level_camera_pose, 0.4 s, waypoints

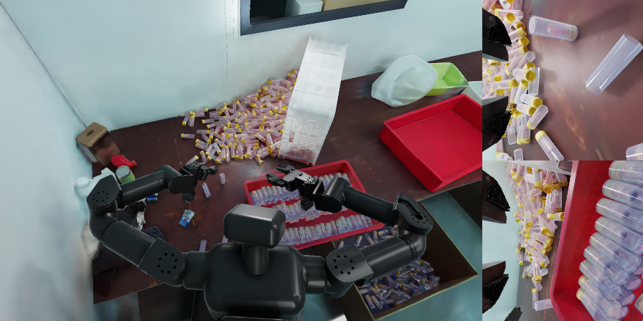R 151 1061 675, -51 54 66, -80 -1 -61, 46. L -153 1123 746, 23 69 68, -94 -3 34, 43. Camera 1234, 0 82 57, 100 0 0
R538765419449554566420499439046 L462781436523569568406497534043

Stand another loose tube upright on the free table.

R538765419449554567420499439046 L428794455537584540426500568044
